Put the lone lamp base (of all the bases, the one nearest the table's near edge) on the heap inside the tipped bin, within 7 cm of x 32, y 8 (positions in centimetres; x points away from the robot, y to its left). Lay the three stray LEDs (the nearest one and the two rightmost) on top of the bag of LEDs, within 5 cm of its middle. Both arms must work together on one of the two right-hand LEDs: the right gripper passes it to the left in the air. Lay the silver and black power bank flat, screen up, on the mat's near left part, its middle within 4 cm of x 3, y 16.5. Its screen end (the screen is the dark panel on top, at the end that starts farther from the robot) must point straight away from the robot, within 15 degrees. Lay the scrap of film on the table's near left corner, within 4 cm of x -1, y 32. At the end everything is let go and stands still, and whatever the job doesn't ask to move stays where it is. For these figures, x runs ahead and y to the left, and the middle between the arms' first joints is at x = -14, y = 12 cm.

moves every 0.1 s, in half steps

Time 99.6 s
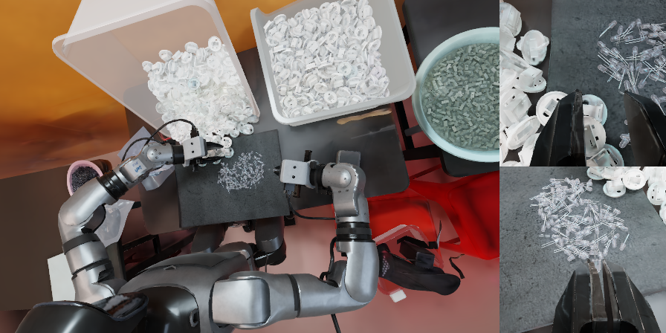C578 R482651250416553509511501599004e521613201 L450657262578562508514495401024e386605227

L644458453508542458500e557556514
L624454455507536460500e554548508
L598454459506528464500e547540503
L571462468505520473500e535528500
L543472480503512481500e520518498
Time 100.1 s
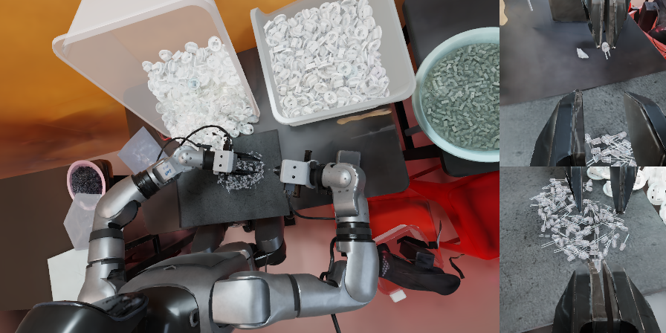C578 R482651250416553509511501599004e521613201 L473650252591541490489498401024e397614229

L523482490502506489500e510508500
L508490497
L504492497
L504494497
L504494497
L504494497
L502494498
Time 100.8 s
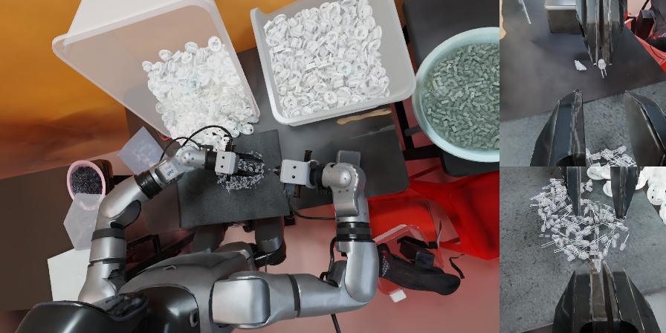C578 R482651250416553509511501599004e521613201 L475649252592539489488499401024e398615229

L502496498
L501498496
hold
hold
hold
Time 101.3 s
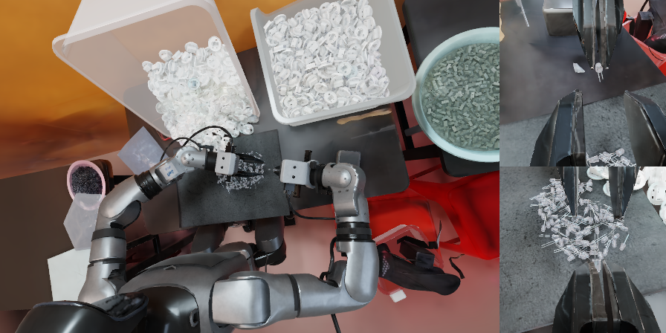C578 R482651250416553509511501599004e521613201 L475649251592538488488499401024e398615229

hold
L504500499
L508500499
L510500500
L512502498
L509502502
L507502503
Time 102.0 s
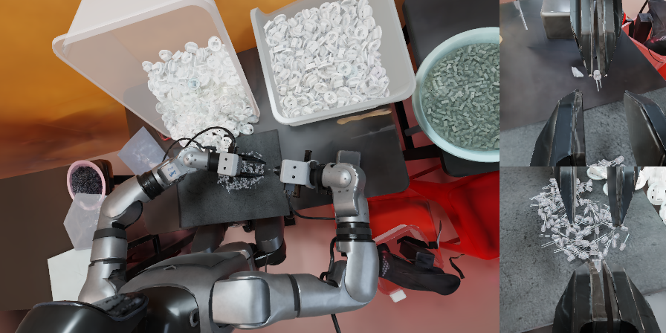C578 R482651250416553509511501599004e521613201 L477648251592538488487499401024e399616229

L505502503
L507502503
L509504502
L509504502
L507504503
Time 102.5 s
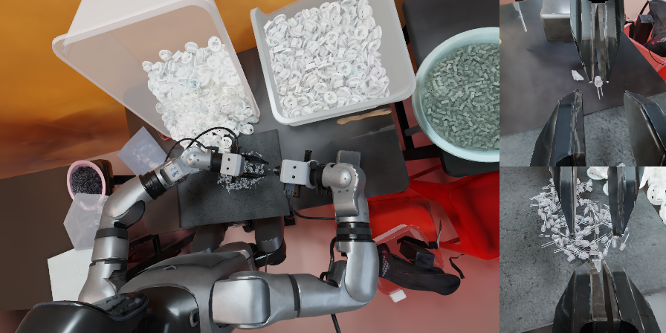C578 R482651250416553509511501599004e521613201 L479649251592537488487499401024e401616229

L506504501
L508506501
L508506501
L504506501
L500506502500500502476
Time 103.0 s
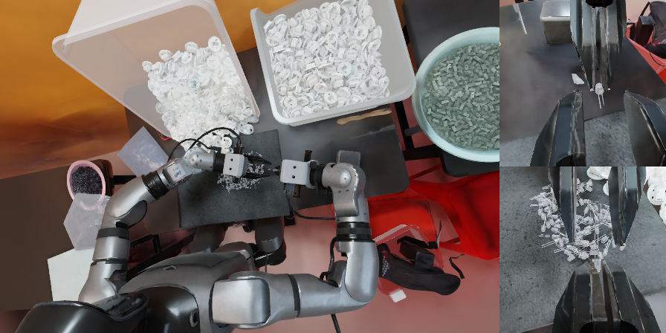C578 R482651250416553509511501599004e521613201 L480649251592537488488499401018e402616229

L500506502500500502476
L500506502500500502489
L500504502
L500504500
hold
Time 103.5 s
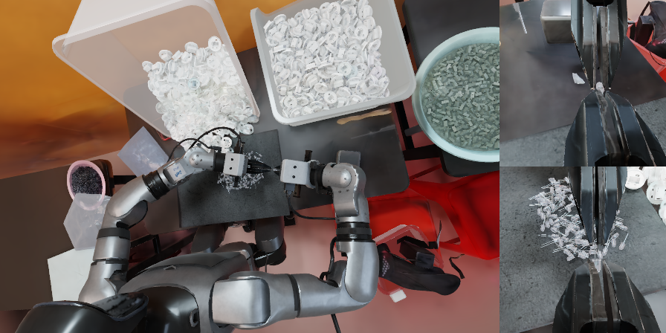C578 R482651251416553509511501599004e522613201 L480649251592537488488499401002e402616229

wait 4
R498498498500500500514
R498498498500500500511
R498500500500500500508
R502502502
hold
hold
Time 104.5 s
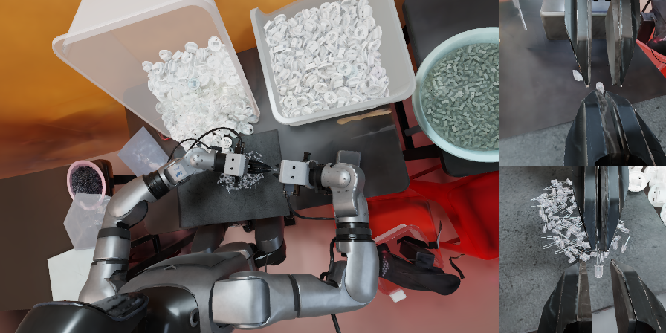C578 R481651250416553508510501599014e522612201 L480650251592539489488499401002e402616229

R520474488503492493540
R538446477508482488540
R528432466515470483540
R506436468521464484533
R494444467523460482521e509432494
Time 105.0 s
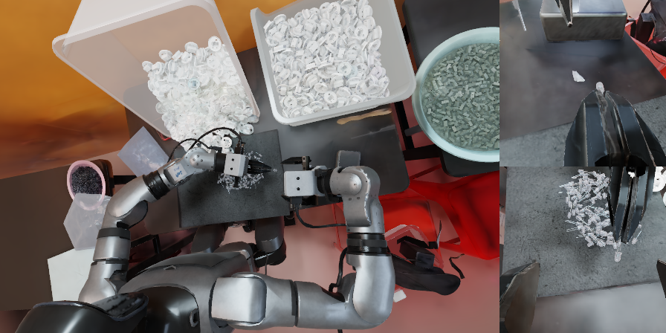C578 R487641244422563499494495600075e524603199 L480650251592538488488499401002e402616229

R491448465523460480508e507432495
R490448465523460480500
R486446470525462483500
R493462483518474488500
R499480494511486494500e499484496
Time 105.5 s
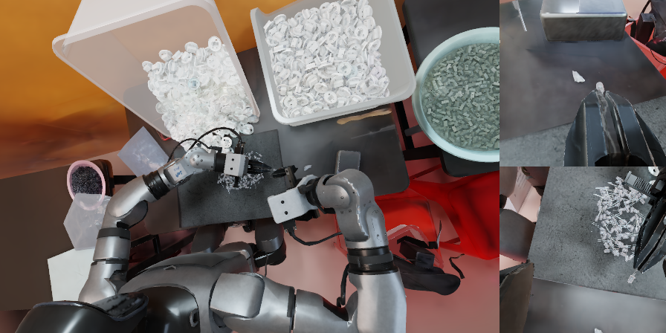C578 R485632237433573488468485593080e525593197 L480650251592538488488499401002e402616229

R502496502e500490500
hold
R501498504
hold
hold
L493500507498498500500e496500499
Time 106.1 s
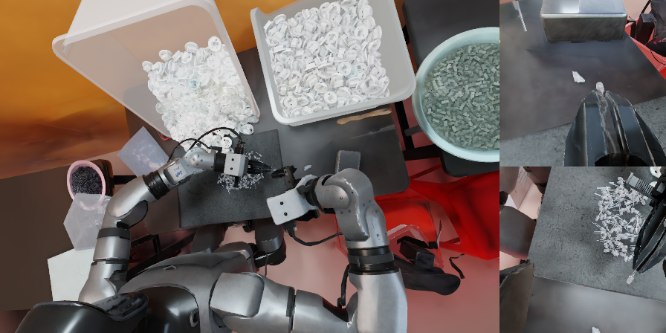C578 R485632237433573488466484593080e525592197 L480649251592538488488499401002e401616229

L474500523496490499500e485506495
L445504545493480497500e465512488
L410508565491468498500e445516478
L378510579490460500500e431518468
L344514582491452504500e421518456
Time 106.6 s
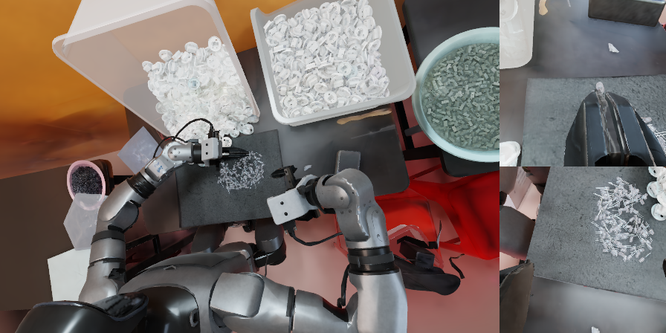C578 R485632237433573488466484593080e525592197 L462652263593537506510491401002e392619224

L315516575491446506500e415514445
L287520560490444512500e412506433
L272512544493444518500e418496428
L268508519494446523500e425488422
L270496500497450527500e433478421
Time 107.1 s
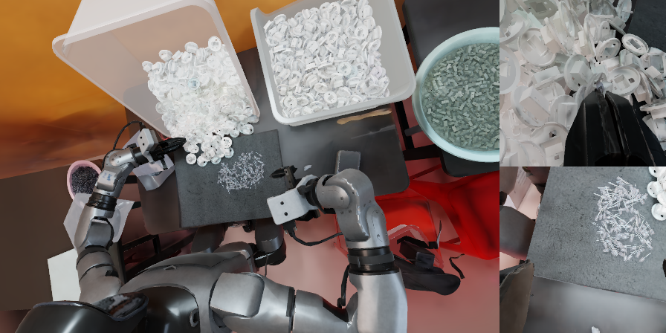C578 R485632237433573488466484593080e525592197 L412657272577549541552487416002e374620209

L285484483497454529500e443470425
L316476471497464529500e457466435
L344470468497470529500e465464445
L381472471496478525500e476470460
L425478479497486517500e487480474
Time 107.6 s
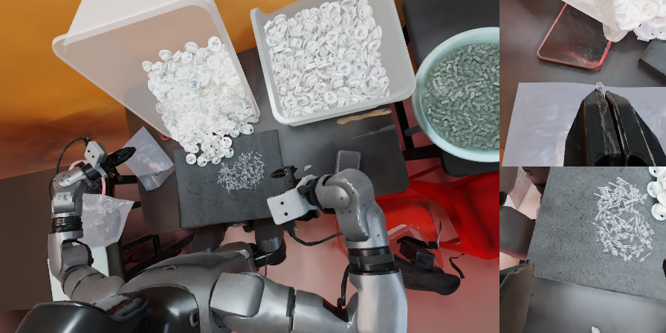C578 R485632237433573488466484593080e525592197 L377653266555563555573497431002e365613196

L463488488500492510500e494490487
L483496495499496506500
L489500498
L489500498
L489500498
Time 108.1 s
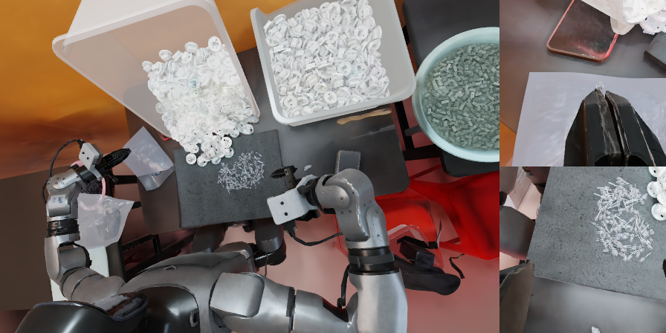C578 R485632237433573488466484593080e525592197 L375652265553564556574498433002e365613195

L489500498
L491500498
L494500499
hold
hold
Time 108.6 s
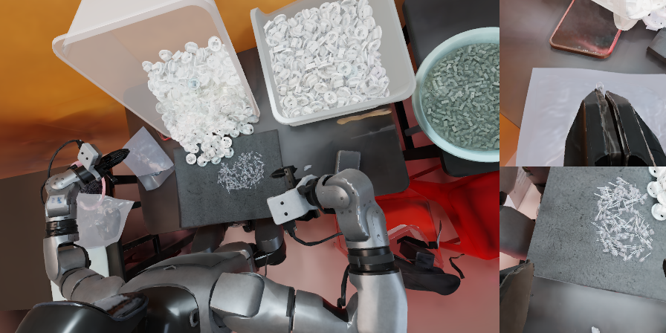C578 R485632237433573488466484593080e525592197 L374652264551565556574499433002e365612195

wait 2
L500508500
L500518500
L500524500
L504530497
L503532495
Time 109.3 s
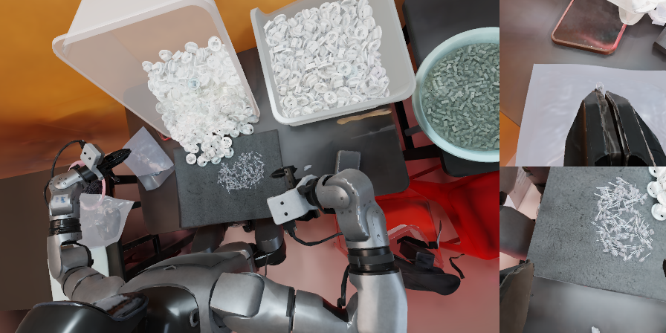C578 R485632237433573488466484593080e525592197 L374655265551565557575500433002e365614195

L504532497
L504530497
L504530497
L504530497
L503532495
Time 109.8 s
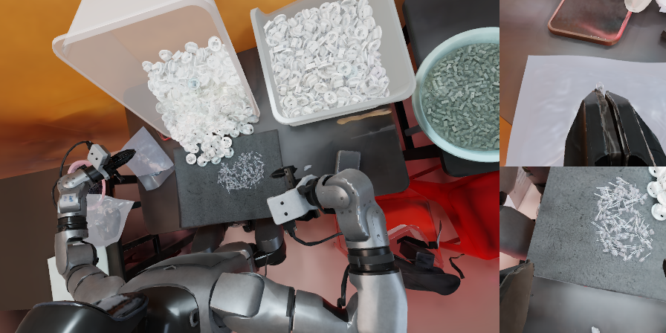C578 R485632237433573488466484593080e525592197 L374660265551565557575500433002e366616196

L503532495
L503532495
L505524495498502498514
L505514495498502498511
L506508497500502498507
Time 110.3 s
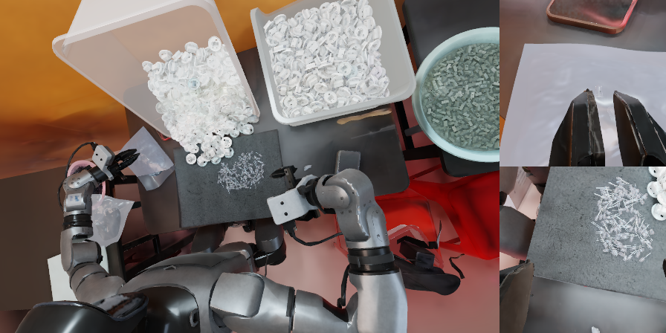C578 R485632237433573488466484593080e525592197 L373664265550565557575500434011e368618197

L508506497
L508506497
L508506497
L499464492500502500509
L488422488500502500509
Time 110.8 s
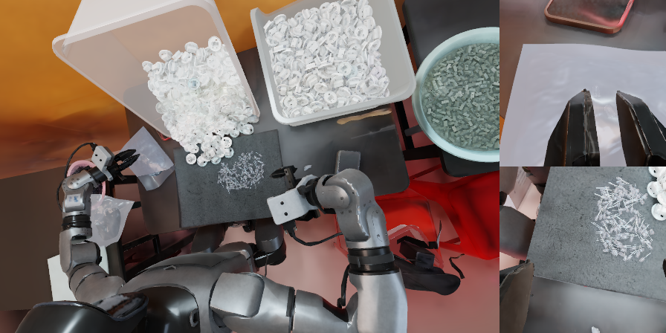C578 R485632237433573488466484593080e525592197 L373663264551565556574500433015e367618197

L472392483500500498506
L468388480
L479424488
L494460499
L503488506
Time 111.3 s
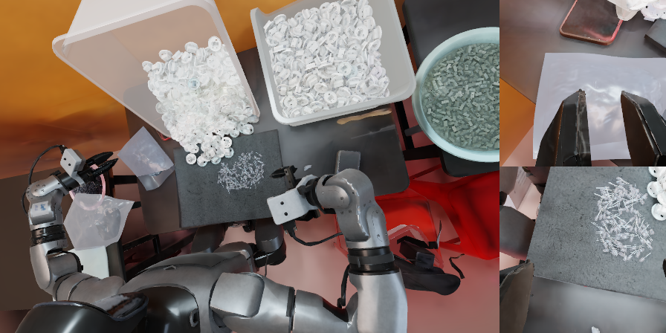C578 R485632237433573488466484593080e525592197 L368646260551566555574499433020e363608192

L499490504
L499492504
L498492502
L498494502
L498496502
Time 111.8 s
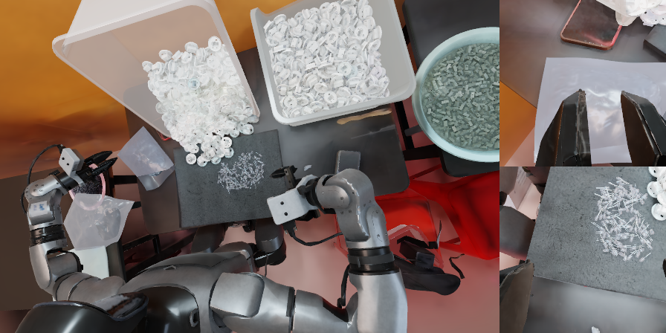C578 R485632237433573488466484593080e525592197 L368645261552565556574499433020e363608192

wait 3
R500502502502500498500e500500500
R501508508506500497500e501502504
R503516518511498492500e499504508
R503524526516494489500e499504516
R506532531519492484500e500504520
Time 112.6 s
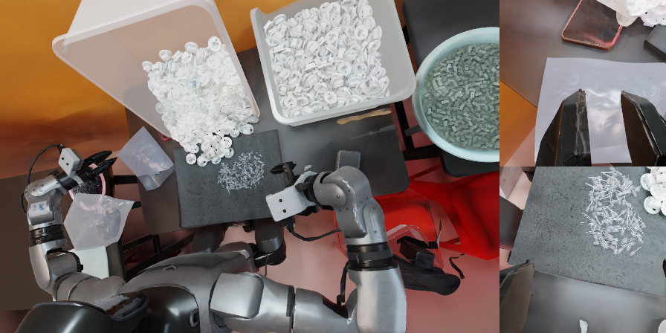C578 R485634240436576493464478591080e525593199 L368645261551565556574499433020e363608192

R507538535525488481500e498504525
R507544539529486478500e497504529
R508546543532480476500e496502533
R512548543534476473500e494498536
R516546540534472473500e494496536
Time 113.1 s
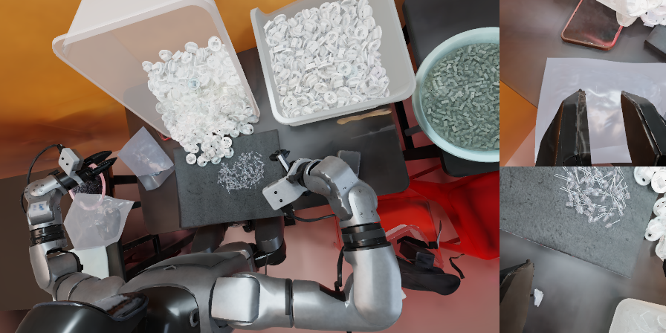C578 R486642251448585507449462577080e524593205 L368645261551565556574499433020e363608192

R519544537533468471500e492492534
R521540535533464469500e492488534
R529542523528460466500e490484532
R537540515524458467500e491482528
R546536508520456466500e490480524
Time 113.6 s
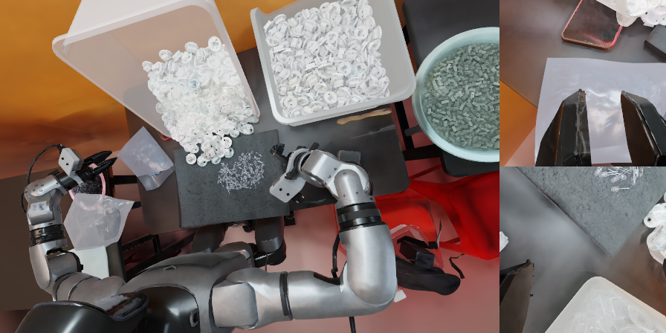C578 R490649259462591517423458548080e522591212 L368645261551565556574499433020e363608192

R557532500514458465500e490476520
R568528492508460464500e491474516
R578524482502464465500e492474512
R589520473495468464500e493474507
R594512468491474465500e492474503
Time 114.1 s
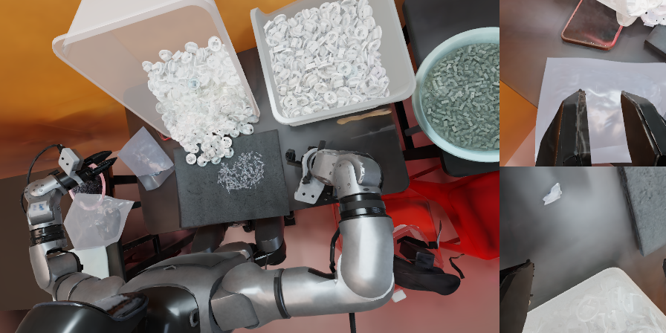C578 R502652258477596514405475520080e521586216 L368645261551565556574499433020e363608192

R593502466490480467500e494476501
R598500457484486470500e495476497
R592494459485492472500e495480495
R588492457485496476500e497482494
R579492455484500479500e499484492
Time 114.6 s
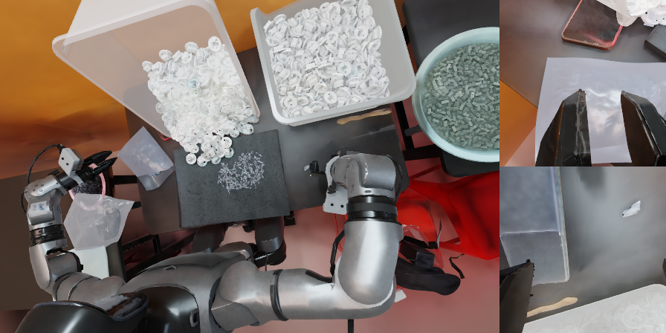C578 R517651251492600504401491512080e520582216 L368645261551565556574499433020e363608192

R567490465488502482500e499488494
R552490474491502485500e499490496
R541492480494502487500e499492496
R526494489496502491500e500494498
R521494492499504492500
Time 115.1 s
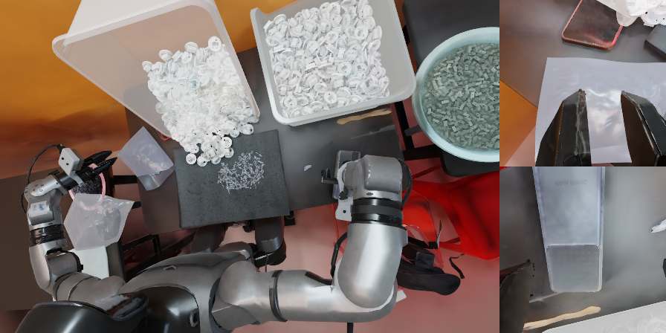C578 R523650247497600499401497511080e519581215 L368645261551565556574499433020e363608192

R518496497499504494500
R516496497
R514496499
R512496500
R512496498
